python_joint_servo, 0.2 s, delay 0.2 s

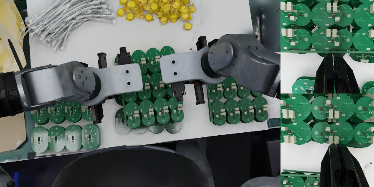R joints -63 -64 73 -18 31 36 43, 226 -93 42, -3 40 -92, 100 8 0, 0. L joints -74 54 -78 -25 -60 57 -13, 209 33 42, 3 -39 -92, -100 -9 1, 0. Camera 100 -2 726, 15 -1 -99, -6 -100 0
right.servo_j([-1.095, -1.115, 1.272, -0.308, 0.535, 0.625, 0.748])
right.gripper.move(0.000)
left.servo_j([-1.285, 0.935, -1.369, -0.444, -1.053, 0.989, -0.226])
left.gripper.move(0.000)

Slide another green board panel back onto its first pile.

right.servo_j([-1.094, -1.114, 1.269, -0.316, 0.543, 0.612, 0.757])
left.servo_j([-1.286, 0.940, -1.357, -0.460, -1.059, 0.981, -0.222])
